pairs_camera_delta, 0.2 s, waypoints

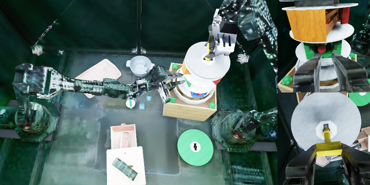R 234 -136 616, 1 41 91, -12 90 -41, 42. L 166 -50 742, 96 -23 12, 26 89 -38, 19. Camera 927, 1 -41 -91

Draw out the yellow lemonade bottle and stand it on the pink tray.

R: position x=+6 y=-1 z=+0 rotation rx=-0.3 ry=-0.2 rz=-0.3 grip=-42 | L: position x=+2 y=-8 z=+0 rotation rx=+0.4 ry=+0.3 rz=+0.4 grip=+1
